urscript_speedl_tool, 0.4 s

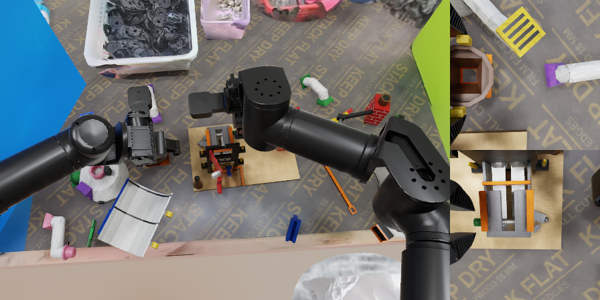R 39 774 424, -6 99 14, -12 -14 98, 26. L -180 826 372, -3 97 26, 99 0 13, 89. Camera 873, 0 91 42, 100 0 0

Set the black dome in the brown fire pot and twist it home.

speedl(in_tool([-0.018, -0.012, -0.023, -0.01, -0.03, -0.03]), a=5) # right
rq_move(181) # right
speedl(in_tool([0.010, 0.014, -0.015, 0.00, 0.00, 0.00]), a=5) # left
rq_move(125) # left
